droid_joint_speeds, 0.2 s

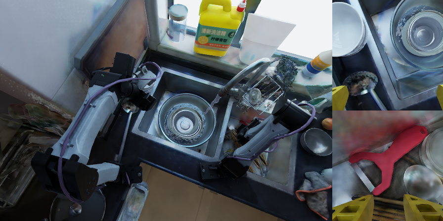R joints -46 133 19 59 4 0, 196 -449 61, 35 -46 -81, -74 -67 6, 30. L joints -17 84 74 -59 12 26, 306 102 373, 28 -30 -91, -71 -70 1, 94. Camera -6 16 969, 37 -1 -93, -6 -100 -1

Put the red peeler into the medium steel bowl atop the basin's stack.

[-0.05, 0.27, 0.12, 0.22, -0.11, 0.02, 0.67, 0.00, 0.00, 0.00, 0.00, 0.00, 0.00, 0.00]
